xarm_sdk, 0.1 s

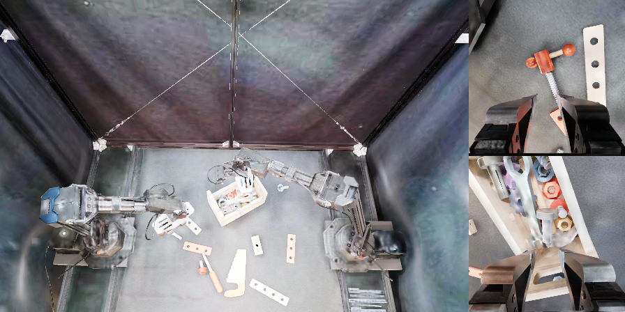R 200 -59 119, -11 -9 -99, 99 11 -12, 25. L 37 218 79, -11 21 -97, 63 -75 -23, 23. Camera -229 14 1244, 44 -2 -90, 1 -100 3
right.set_servo_cartesian([200.1, -58.8, 119.0, -173.3, 4.6, 96.6])
right.set_gripper_position(344)
left.set_servo_cartesian([37.3, 217.7, 79.2, -167.0, -2.9, 39.3])
left.set_gripper_position(312)

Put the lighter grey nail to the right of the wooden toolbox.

right.set_servo_cartesian([197.0, -58.7, 83.8, -173.3, 4.8, 98.5])
right.set_gripper_position(349)
left.set_servo_cartesian([40.9, 210.0, 107.0, -169.2, -0.6, 19.3])
left.set_gripper_position(322)
